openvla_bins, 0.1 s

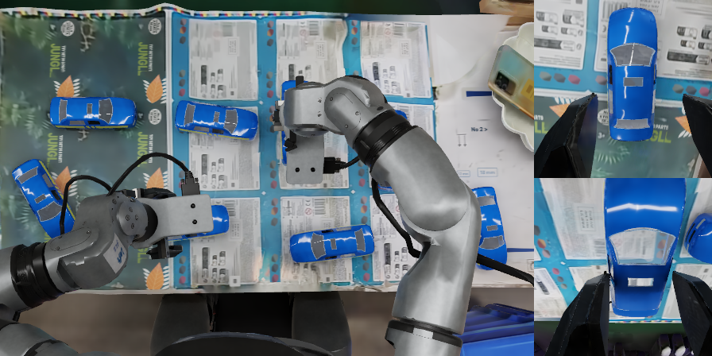R 45 -85 803, -3 -4 100, -100 2 -3, 43. L -130 66 791, 29 10 95, 13 98 -14, 60. Camera 865, 3 -13 -99

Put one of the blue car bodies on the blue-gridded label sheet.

128 129 132 128 128 128 116 128 128 131 128 128 128 192
